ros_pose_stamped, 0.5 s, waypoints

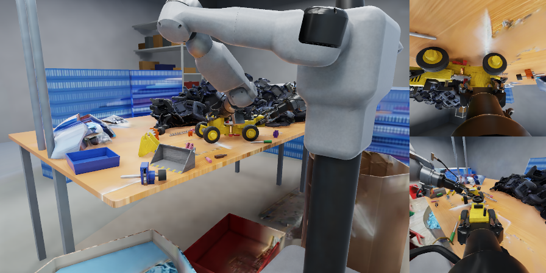R 421 -197 68, 59 64 -49, 73 -68 -1, 56. L 533 -52 84, 78 -40 -49, 45 89 -2, 78. Camera -249 853 295, 67 -71 -23, -73 -68 0
right_pose: {position: {x: 0.4213, y: -0.1967, z: 0.0684}, orientation: {x: -0.793, y: -0.340, z: -0.462, w: 0.206}}
right_gripper: {position: 0.0560}
left_pose: {position: {x: 0.5331, y: -0.0519, z: 0.0844}, orientation: {x: 0.194, y: 0.841, z: -0.124, w: 0.489}}
left_gripper: {position: 0.0778}

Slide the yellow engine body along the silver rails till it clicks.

right_pose: {position: {x: 0.4273, y: -0.1907, z: 0.0704}, orientation: {x: -0.789, y: -0.338, z: -0.469, w: 0.208}}
right_gripper: {position: 0.0154}
left_pose: {position: {x: 0.5237, y: -0.0606, z: 0.0853}, orientation: {x: 0.197, y: 0.846, z: -0.156, w: 0.470}}
left_gripper: {position: 0.0366}
